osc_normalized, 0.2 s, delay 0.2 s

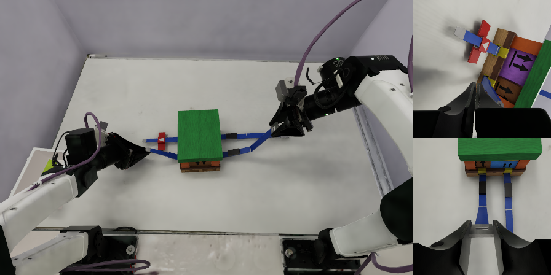R 297 -170 201, -6 81 -58, 100 8 0, 28. L 282 210 69, 64 -46 -61, 41 -48 78, 0. Camera 9 3 706, 45 1 -89, 2 -100 -1

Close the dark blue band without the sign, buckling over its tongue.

[0.000, 0.000, 0.000, 0.000, 0.000, 0.000, 0.53, 0.000, 0.000, 0.000, 0.000, 0.000, 0.000, 1.00]
